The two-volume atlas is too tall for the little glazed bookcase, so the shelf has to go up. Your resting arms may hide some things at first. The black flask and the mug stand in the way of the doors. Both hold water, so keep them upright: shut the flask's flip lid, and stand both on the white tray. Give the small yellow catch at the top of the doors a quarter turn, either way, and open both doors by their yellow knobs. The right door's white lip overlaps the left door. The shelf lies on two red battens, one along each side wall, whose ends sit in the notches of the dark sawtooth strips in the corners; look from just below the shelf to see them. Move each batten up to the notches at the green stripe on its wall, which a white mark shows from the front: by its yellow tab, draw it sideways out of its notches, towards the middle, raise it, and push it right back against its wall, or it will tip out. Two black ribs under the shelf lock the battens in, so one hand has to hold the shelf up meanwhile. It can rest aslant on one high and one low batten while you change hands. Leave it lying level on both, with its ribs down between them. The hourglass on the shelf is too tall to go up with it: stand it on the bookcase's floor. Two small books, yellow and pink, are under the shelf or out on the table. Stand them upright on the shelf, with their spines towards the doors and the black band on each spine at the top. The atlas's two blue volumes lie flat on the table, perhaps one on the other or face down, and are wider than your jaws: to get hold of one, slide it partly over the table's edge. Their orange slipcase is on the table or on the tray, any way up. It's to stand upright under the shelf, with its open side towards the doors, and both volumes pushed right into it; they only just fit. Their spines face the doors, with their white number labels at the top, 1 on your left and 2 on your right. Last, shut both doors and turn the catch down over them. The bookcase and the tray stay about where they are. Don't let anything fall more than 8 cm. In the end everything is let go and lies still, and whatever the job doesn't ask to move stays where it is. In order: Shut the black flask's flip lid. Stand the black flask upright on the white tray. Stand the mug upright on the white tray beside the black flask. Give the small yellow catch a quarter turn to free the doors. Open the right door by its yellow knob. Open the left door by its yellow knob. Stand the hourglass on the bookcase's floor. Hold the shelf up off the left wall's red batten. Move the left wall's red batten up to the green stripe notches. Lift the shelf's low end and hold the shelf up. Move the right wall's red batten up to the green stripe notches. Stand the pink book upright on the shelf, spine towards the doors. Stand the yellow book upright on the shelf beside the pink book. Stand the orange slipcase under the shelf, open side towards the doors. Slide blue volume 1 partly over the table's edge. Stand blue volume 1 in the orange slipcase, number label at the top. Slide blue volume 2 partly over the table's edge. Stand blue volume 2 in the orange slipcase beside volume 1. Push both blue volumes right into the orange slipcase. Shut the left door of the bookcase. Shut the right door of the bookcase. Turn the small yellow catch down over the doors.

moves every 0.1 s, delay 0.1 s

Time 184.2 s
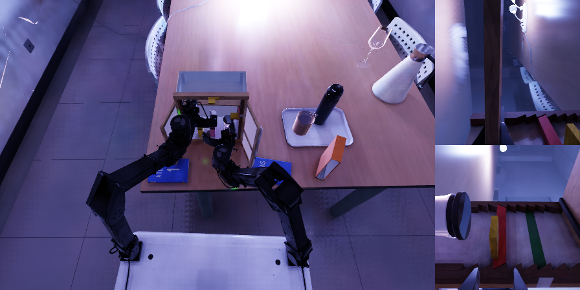C559 R511698394530496595499400496023 L474667405520502598496600499007

R500502501 L501495499
R500503501
R501502501
R501502501
R500502501
R500502500
R501502500
R501502501
R501502501
R501502500
R500502500
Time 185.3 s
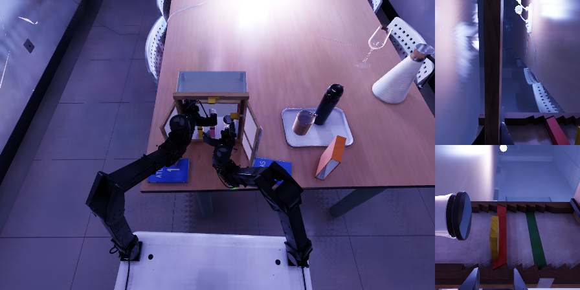C559 R511698394530496595499400496023 L474665405520500598498600500007

R500502500
R501502501
R501502501
R501502501
R501502500
R500502500
R502503506
R504502512
R506502517
R504502518
R503503516
